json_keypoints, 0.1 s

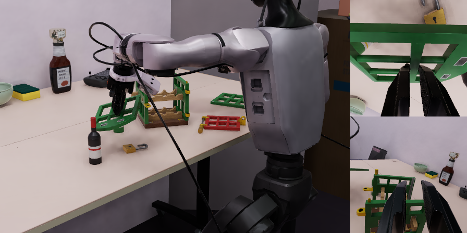R 302 -68 185, 68 72 16, 69 -70 21, 18. L 286 252 102, 29 -3 -96, -64 74 -22, 10. Camera -585 954 466, 66 -68 -32, -72 -69 0
{"right": {"points": [220.8, -154.2, 165.9, 289.0, -54.8, 181.2, 315.2, -81.2, 189.0]}, "left": {"points": [251.4, 256.0, 217.3, 276.6, 263.2, 99.2, 295.6, 241.1, 105.7]}}

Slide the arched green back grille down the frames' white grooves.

{"right": {"points": [211.6, -141.7, 166.0, 278.6, -47.1, 201.9, 301.8, -74.2, 211.1]}, "left": {"points": [246.5, 244.7, 247.7, 267.0, 228.7, 130.1, 281.4, 216.2, 136.0]}}
